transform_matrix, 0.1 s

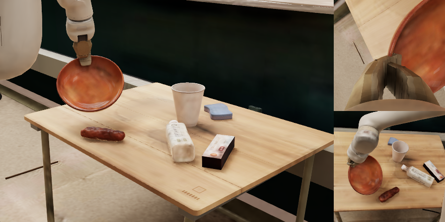R 516 245 184, 21 24 -95, -41 -86 -31, 9. Camera -244 -952 513, 64 69 -34, 73 -68 0
matrix: 0.888 -0.409 0.210 0.516 -0.453 -0.858 0.242 0.245 0.081 -0.310 -0.947 0.184; gripper: 0.009

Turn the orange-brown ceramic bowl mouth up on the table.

matrix: 0.913 -0.406 0.033 0.517 -0.407 -0.909 0.086 0.270 -0.005 -0.091 -0.996 0.141; gripper: 0.000
